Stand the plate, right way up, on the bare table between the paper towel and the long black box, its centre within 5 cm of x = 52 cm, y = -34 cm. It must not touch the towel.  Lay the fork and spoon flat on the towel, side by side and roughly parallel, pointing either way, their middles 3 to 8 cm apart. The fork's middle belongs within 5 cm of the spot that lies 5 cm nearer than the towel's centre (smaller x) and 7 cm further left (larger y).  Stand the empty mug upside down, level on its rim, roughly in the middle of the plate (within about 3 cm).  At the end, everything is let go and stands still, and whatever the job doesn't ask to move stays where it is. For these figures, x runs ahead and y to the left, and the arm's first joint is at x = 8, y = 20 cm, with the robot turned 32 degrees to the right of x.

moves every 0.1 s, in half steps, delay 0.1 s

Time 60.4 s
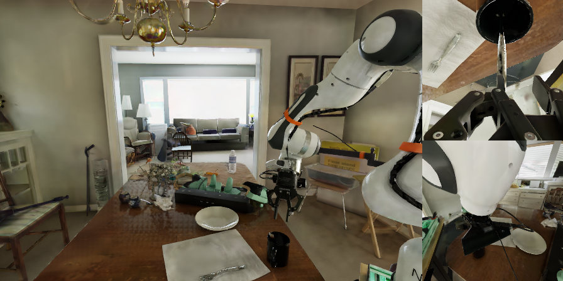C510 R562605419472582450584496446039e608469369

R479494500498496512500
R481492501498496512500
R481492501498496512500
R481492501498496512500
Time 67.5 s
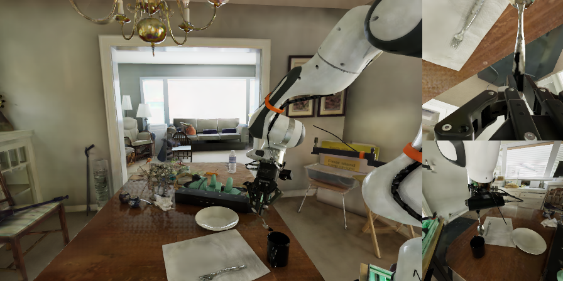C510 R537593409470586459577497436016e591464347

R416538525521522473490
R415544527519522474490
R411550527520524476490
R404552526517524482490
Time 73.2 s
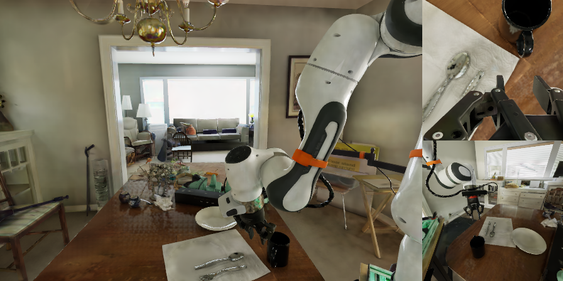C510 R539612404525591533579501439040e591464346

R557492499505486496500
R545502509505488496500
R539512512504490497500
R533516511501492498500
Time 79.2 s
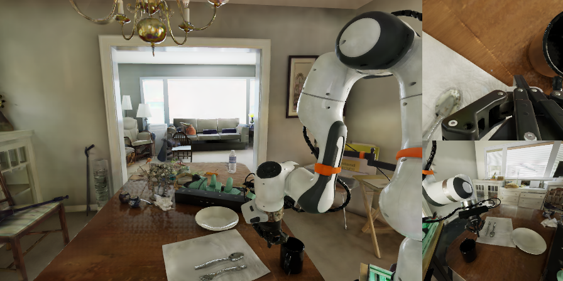C510 R553628420512594531577511437000e591470369

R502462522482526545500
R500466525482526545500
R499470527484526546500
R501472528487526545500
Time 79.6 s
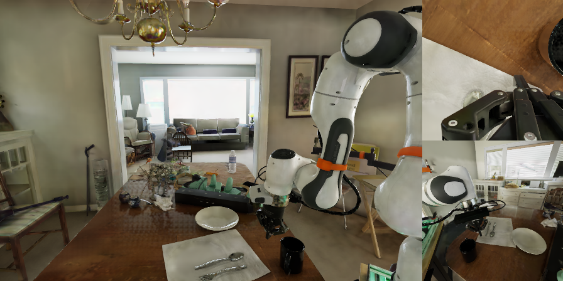C510 R552624425495597522562520424000e597469368

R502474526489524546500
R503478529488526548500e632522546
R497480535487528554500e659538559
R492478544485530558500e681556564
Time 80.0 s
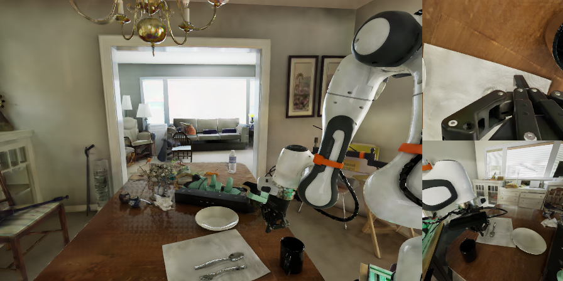C510 R553621428482597518548525416000e607470371

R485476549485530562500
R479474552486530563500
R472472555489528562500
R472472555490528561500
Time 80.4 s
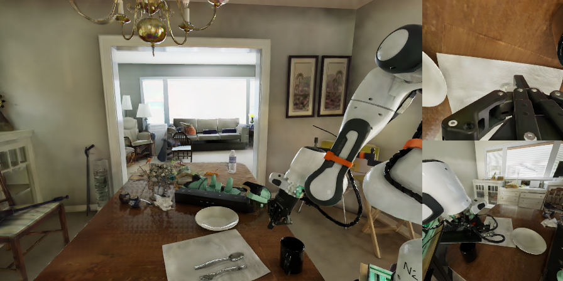C510 R556620434461591515525526407000e631478378

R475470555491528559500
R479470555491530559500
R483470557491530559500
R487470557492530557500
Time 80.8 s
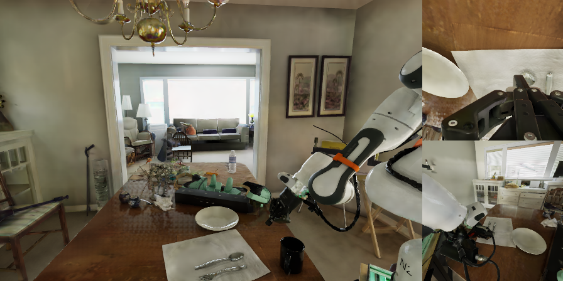C510 R555620438446583515507522403000e649490380

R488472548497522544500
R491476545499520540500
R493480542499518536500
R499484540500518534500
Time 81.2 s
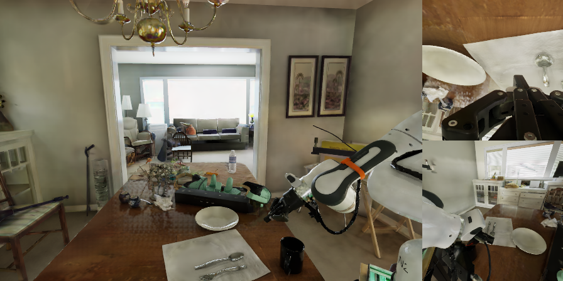C510 R554618442432572518491516402000e664505379

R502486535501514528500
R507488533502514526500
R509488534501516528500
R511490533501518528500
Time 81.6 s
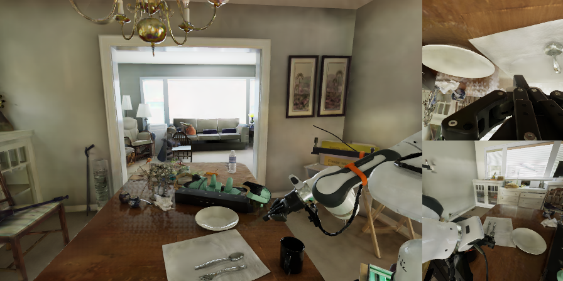C510 R553619445426564520482511402000e671516378

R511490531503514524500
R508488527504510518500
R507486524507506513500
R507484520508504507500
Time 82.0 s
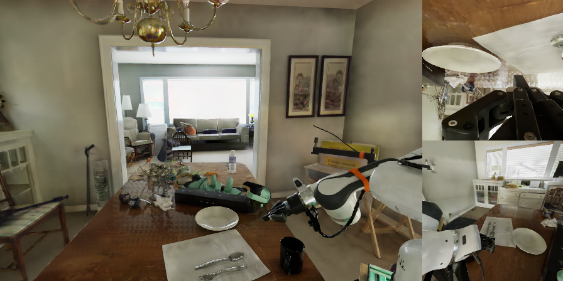C510 R554619447421557523475506403000e676525375

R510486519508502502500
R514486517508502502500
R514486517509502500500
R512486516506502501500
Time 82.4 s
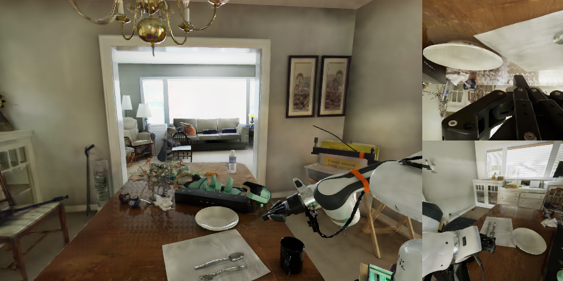C510 R554619447421556524475506403000e677527375

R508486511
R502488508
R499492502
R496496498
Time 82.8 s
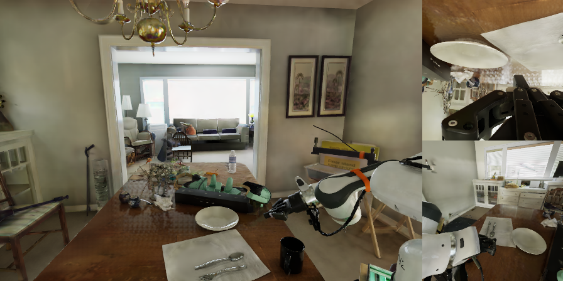C510 R555618449421555526474508404000e678527373

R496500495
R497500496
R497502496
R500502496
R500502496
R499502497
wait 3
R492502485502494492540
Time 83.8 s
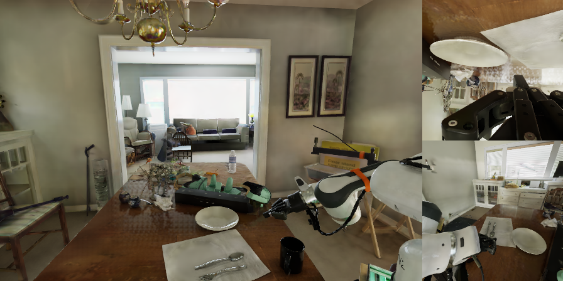C510 R555617449420555526474508404000e678527373

R484502471505490487540
R480502462510482473537
R481504460514478462527
R486506463517474452517
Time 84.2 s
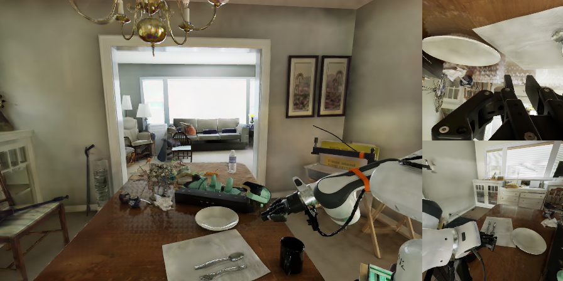C510 R552617445421556523479511403027e675523375

R491506466519472444507
R497504469518472442500
R500500470518474442500
R505496471520476442500
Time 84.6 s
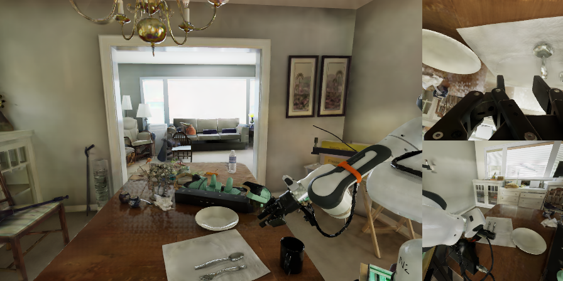C510 R547619439430570516498521402040e661506383

R508494473521476445500
R511494472521476445500
R515492472522476446500
R518492471522478446500
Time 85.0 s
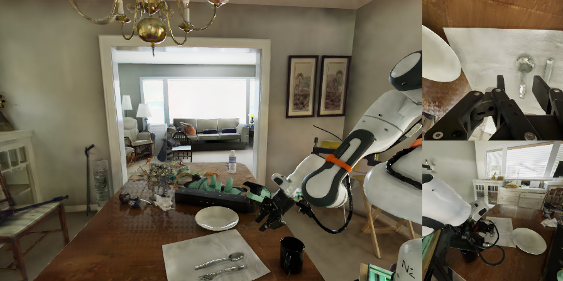C510 R546619433445583513519527405039e641488384

R522494471522478446500
R526494473521478445500
R529494475522478446500
R530492478522478446500
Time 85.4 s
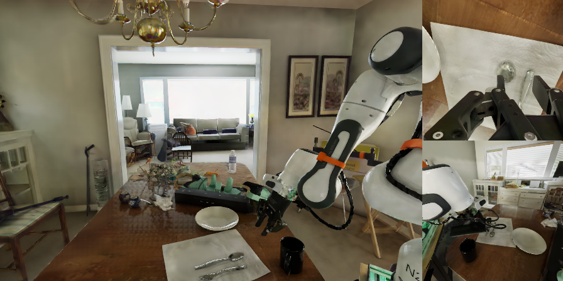C510 R546620426462592513538528412039e621475378

R529490479524476447500
R527484480525476450500
R523478483527476451500
R523474483526476452500
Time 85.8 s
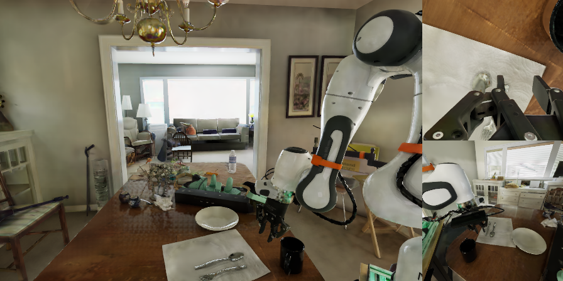C510 R549622420483597515558522421039e603469369

R523476487526476455500
R521478491526476457500
R521480491526476457500
R518482487526474457500
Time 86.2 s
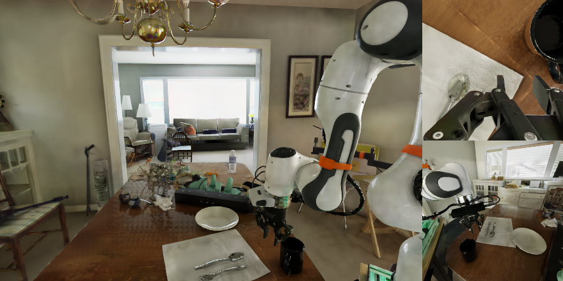C510 R553622415502597523573514433039e596466359

R516482484526474457500
R518484471523476465500
R523484462520482472500
R525486461519486478500
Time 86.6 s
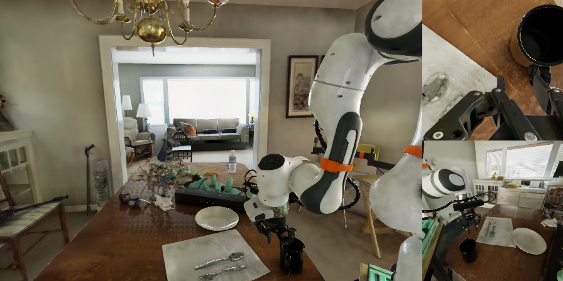C510 R555622410518593531583502444039e593465354

R526486469517492486500
R520484475515496494500
R516484484513498498500
R511484488512500499500
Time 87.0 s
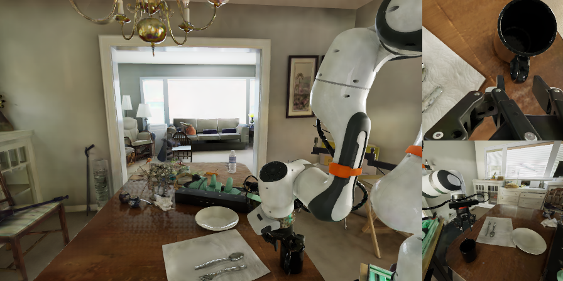C510 R560622403524591534586497448039e592464349

R504484488511500501500
R499486488510500503500
R497486489509500505500
R496488486508502507500
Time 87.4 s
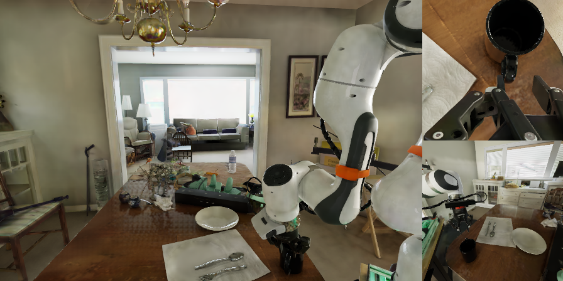C510 R563622400526590536586496449039e592464345

R492488489508502507500
R489488494508502507500
R487488500508502507500
R484488500506502506500
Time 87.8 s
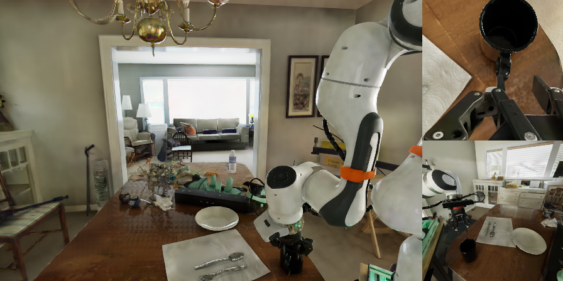C510 R564622399526589537586496449039e591464343

R483488502505502507500
R483488502505500507500
R487490502506500506500
R493492501
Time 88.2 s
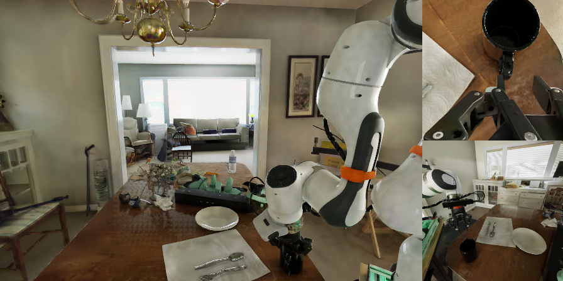C510 R562621399524589537586498449039e591464341

R497496501
hold
hold
hold
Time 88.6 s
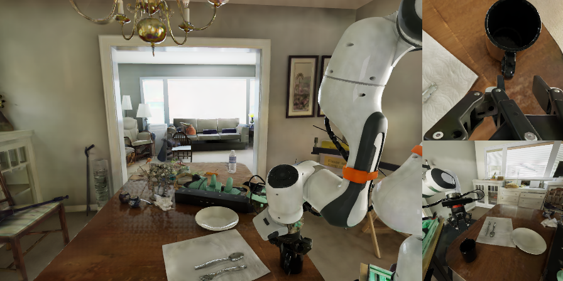C510 R562620399524589539586500448039e591463339

hold
hold
R502518508
R505534516498502499500
R511558526496508500500
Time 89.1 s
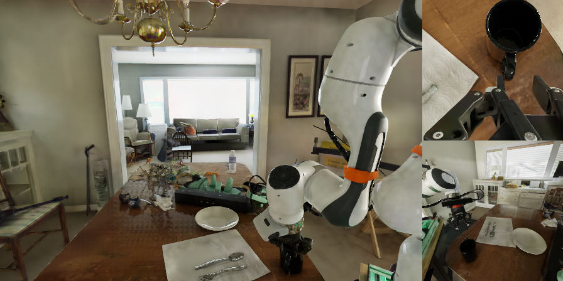C510 R562621399523588541586501449039e592464341

R511576535494512499500
R505580537493512501500
R503582533491510500500
R501572528491508500500
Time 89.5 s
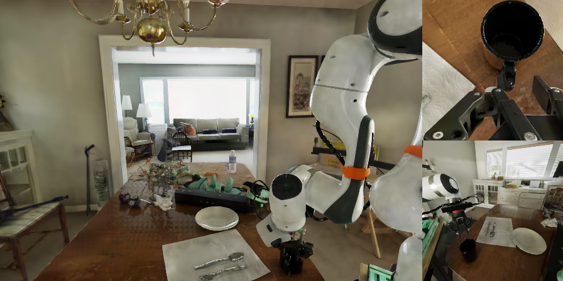C510 R565627402524588542585502448039e592466355

R503562524493506501500
R502550522496506500500
R505542521
R504532518
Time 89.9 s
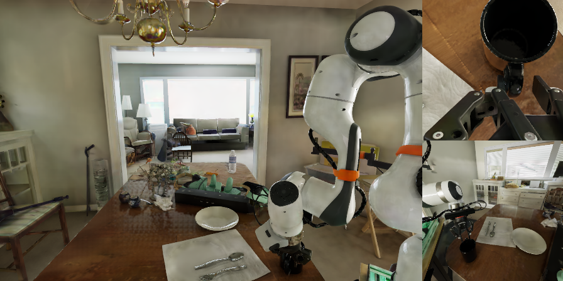C510 R565634404524589539584501446039e594470370

R503524515
R503518515
R505514516
R506512515499502497461
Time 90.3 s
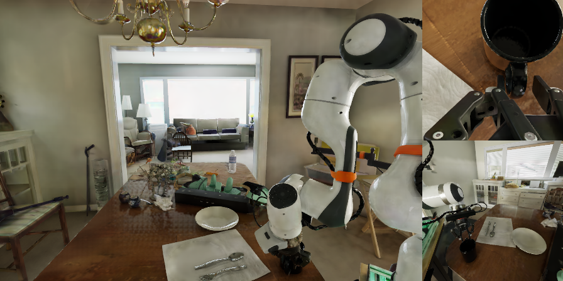C510 R565636405524589538584501446039e595472374

R505510512499502497461
R503510506498502499464
R501506503498500499475
R502502501498498499484
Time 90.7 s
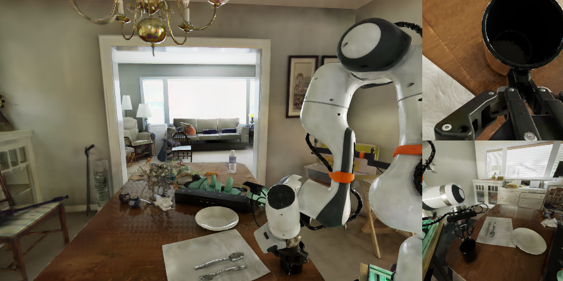C510 R566637406525589538583500445016e595473376

R502502501498498499484
R502502501498498499484
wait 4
R496486512
R490470522
R475446550
R459424576
R453420583497506514490
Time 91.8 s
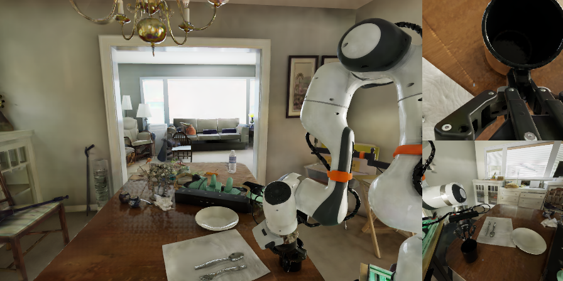C510 R564635411526590535582498443016e596472375

R454424580496514528490
R466436563492520539490
R476448548491522543490
R483454541490524544490
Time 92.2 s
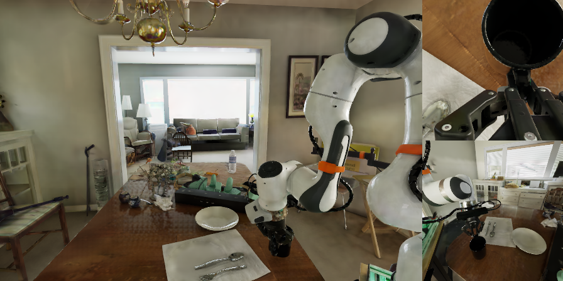C510 R558629420517594530577506437016e599471372

R484456539489526546490
R481456540489526546490
R480456541489526546490
R482460538489524546490e537494490
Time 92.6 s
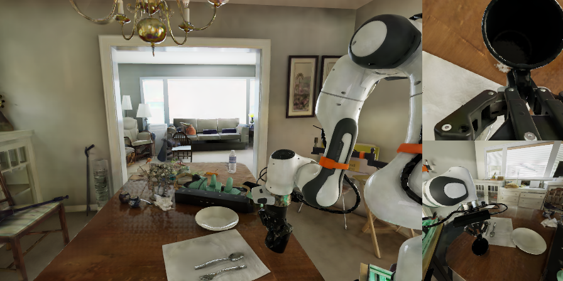C510 R557625427499598520564516425016e605470372

R480464532489524549490e564504503
R481468531489524549490
R483470532489526549490
R484472534489526551490
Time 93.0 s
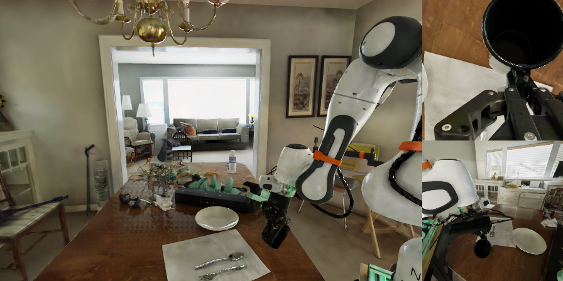C510 R556622432481597514547522415016e615472374

R477472538488526555490
R474472540488526555490
R469470545489528558490
R468470546489528558490
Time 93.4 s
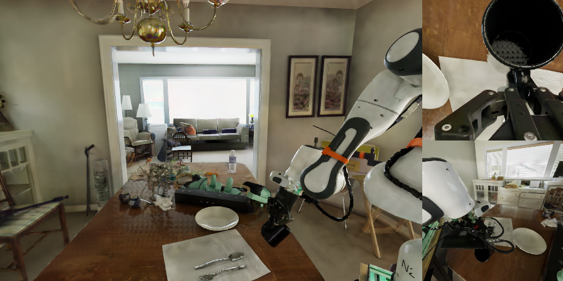C510 R557620436462592511529523407016e635480378

R468470546489528558490
R470472547489528558490
R473474547490528556490
R474476536495518543490
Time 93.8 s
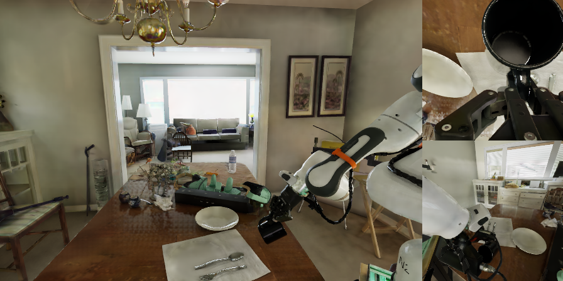C510 R557619442443581512508520402016e655494379

R477480531494516540490
R480486525494516536490
R485488524494516533490
R486490517496510525490
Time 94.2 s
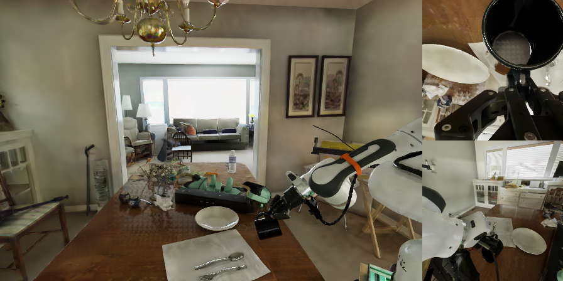C510 R556618446430570515494516401016e668509377

R489492517497510523490
R490492515496510525490
R492496514495512527490
R493494510498510521490
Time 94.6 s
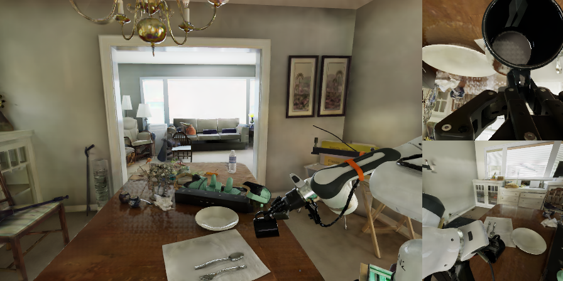C510 R556619449424563518485511402016e674519375

R490490506500506516490
R490488501501500510490
R488486501
R492486498
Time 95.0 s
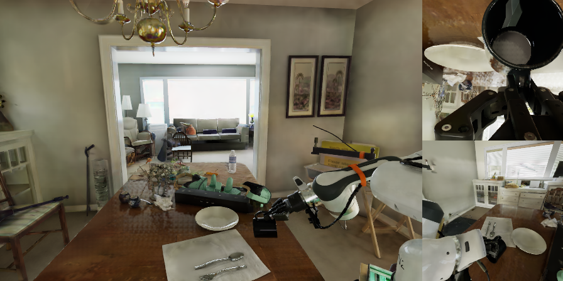C510 R556619450420557520480507402016e678527373

R493486496
R493486496
R494488494
R497492494
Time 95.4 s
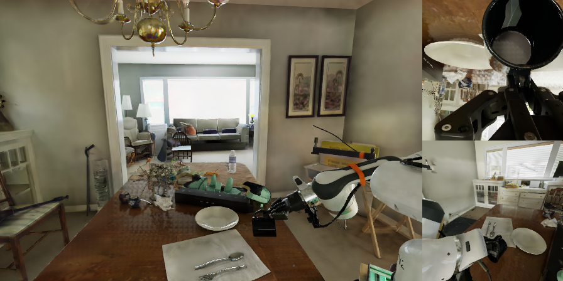C510 R555618451420556520481508402016e678528373

R499496493
R502500492
R506502494
R506502497
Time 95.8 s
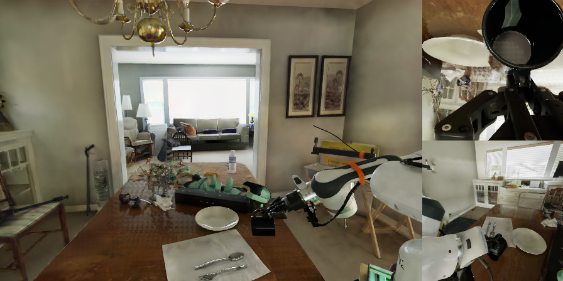C510 R554618450419555520482508402016e678528373

R506502497
R505502498
hold
hold
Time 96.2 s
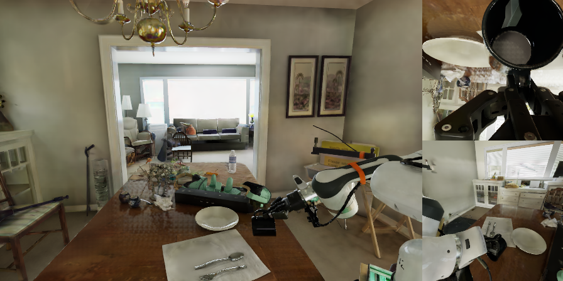C510 R555618450419556520482508402016e678527373

hold
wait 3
R500502504498504504490
R501504507497508510490
R503518511493514521490
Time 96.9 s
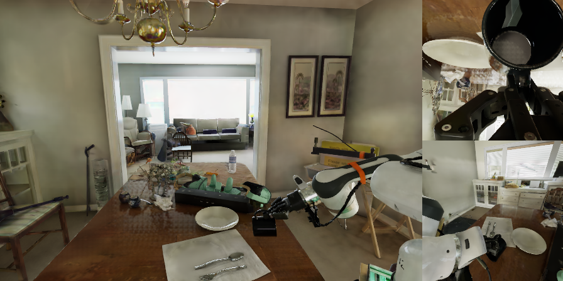C510 R555618450420556520482508402016e678527372

R506530515489522533490
R503540515492520532490
R496544516496514528490
R488536518502508522490
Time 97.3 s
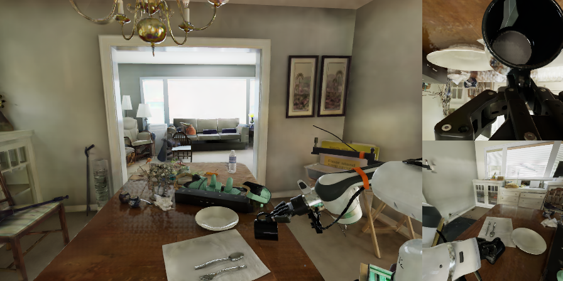C510 R558622449418552522475501403016e681533369

R482530517504504514490
R482518516504502509490
R484512512503502506490
R486510509503502506490
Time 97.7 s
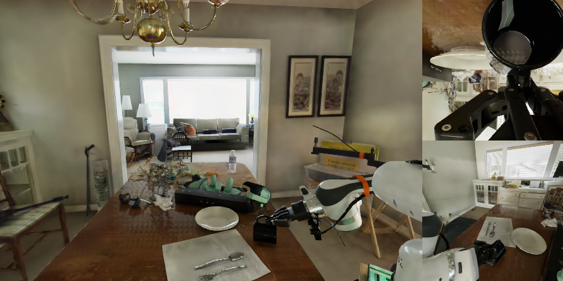C510 R557625450415548524472499404016e682542368

R487510507
R487510507503500504514
R489510508503500504513
R489510508503500504513
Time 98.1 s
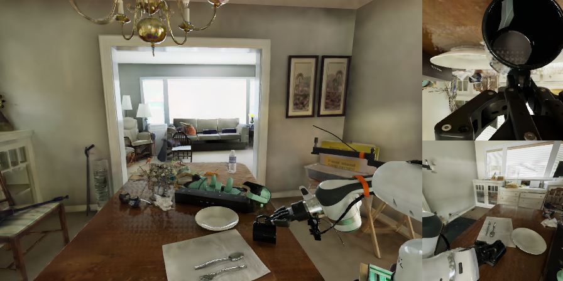C510 R557625451415547524472499404020e682543368

R492510507504500502505
R496512503
R500512500
R503508499
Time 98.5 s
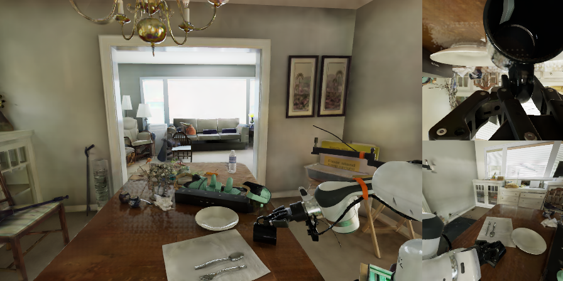C510 R556626452414545525472500404029e682546368

R503504499
hold
hold
hold
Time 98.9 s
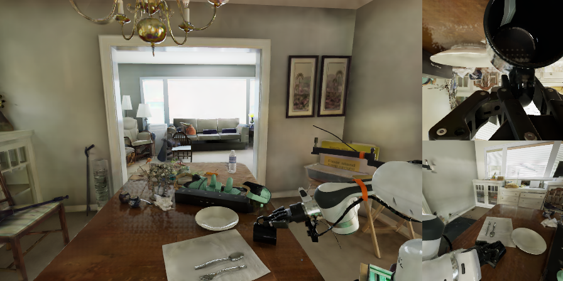C510 R555627452414545525472500404029e682547368

R504500497496500491500
R504500497494500485500
R502498496489500469500
R501496494483500456500
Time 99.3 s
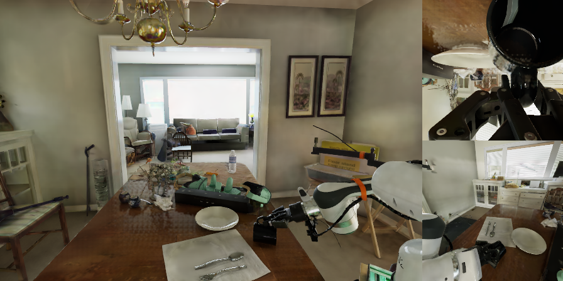C510 R555627453415546526471501404029e680544371

R501494489480500444500
R505490487479498438500
R511488488477498433500
R520488488478500431500
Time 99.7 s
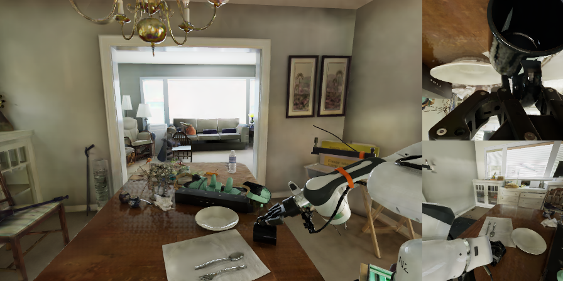C510 R553627453425563522472500404029e668523384

R527492487479504430500
R531494485479504430500
R536500483479506430500
R540502490479506430500
